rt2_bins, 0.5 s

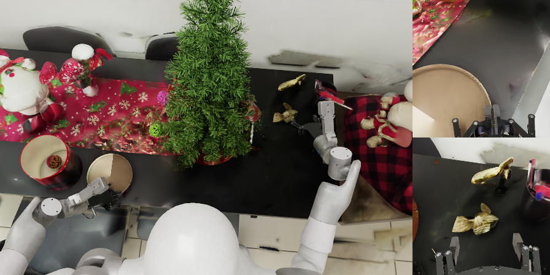R 572 -318 160, 79 23 -57, 28 -96 0, 71. L 274 312 41, 44 -62 -65, -81 -58 0, 2. Camera 20 -4 1299, 37 2 -93, 10 -100 2

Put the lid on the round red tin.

0 128 128 128 128 128 128 0 128 128 142 128 128 128 255
